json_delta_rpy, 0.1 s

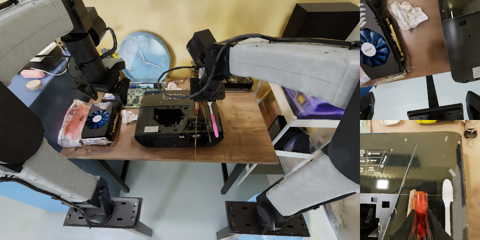R 333 -58 158, 44 9 -89, 8 -99 -6, 12. L 274 232 209, 5 0 -100, -20 -98 -1, 98. Camera -80 -6 548, 63 4 -78, 4 -100 -2

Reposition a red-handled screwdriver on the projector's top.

{"right": {"position": {"x": -0.2, "y": 0.3, "z": -3.0}, "grip": 0.00}}
